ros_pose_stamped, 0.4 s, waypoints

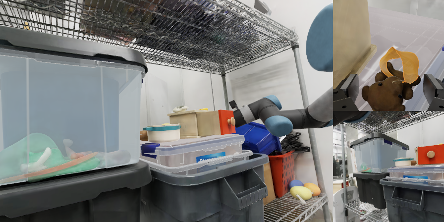R 897 -222 278, 75 57 -33, 60 -80 1, 66. Camera 276 345 287, 88 -47 12, -46 -88 -8
pose: {position: {x: 0.8966, y: -0.2222, z: 0.2775}, orientation: {x: -0.771, y: -0.263, z: -0.551, w: 0.181}}
gripper: {position: 0.0658}

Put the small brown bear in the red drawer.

pose: {position: {x: 0.8962, y: -0.2224, z: 0.2772}, orientation: {x: -0.772, y: -0.260, z: -0.551, w: 0.179}}
gripper: {position: 0.0019}
